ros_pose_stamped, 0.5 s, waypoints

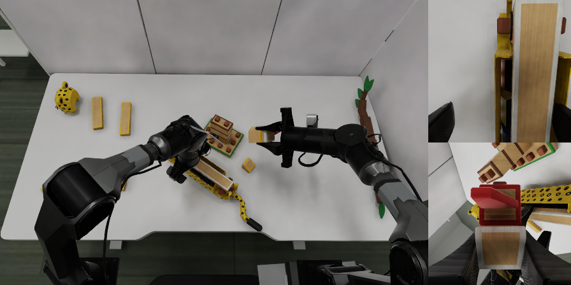R 333 -131 216, 38 72 -59, -79 -9 -61, 31. L 294 66 88, 3 7 -100, 83 -56 -2, 84. Camera 4 -2 856, 43 -1 -90, 2 -100 2
right_pose: {position: {x: 0.3334, y: -0.1306, z: 0.2156}, orientation: {x: -0.735, y: 0.503, z: 0.054, w: 0.452}}
right_gripper: {position: 0.0309}
left_pose: {position: {x: 0.2939, y: 0.0658, z: 0.0876}, orientation: {x: -0.883, y: -0.467, z: -0.030, w: 0.026}}
left_gripper: {position: 0.0844}

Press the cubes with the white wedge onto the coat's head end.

right_pose: {position: {x: 0.3333, y: -0.1306, z: 0.2156}, orientation: {x: -0.735, y: 0.503, z: 0.053, w: 0.452}}
right_gripper: {position: 0.0000}
left_pose: {position: {x: 0.2957, y: 0.0640, z: 0.1030}, orientation: {x: -0.884, y: -0.467, z: -0.023, w: 0.015}}
left_gripper: {position: 0.0855}
